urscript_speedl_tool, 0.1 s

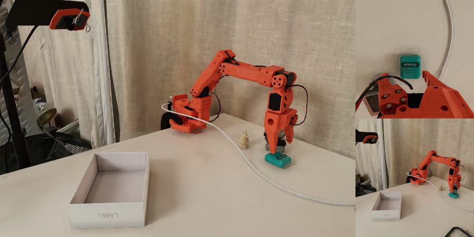R 229 266 526, 2 100 -2, -81 1 -59, 54. Camera 314, 0 36 93, 100 -1 0

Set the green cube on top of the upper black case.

speedl(in_tool([-0.004, -0.002, -0.001, 0.00, -0.01, 0.03]), a=5)
rq_move(132)
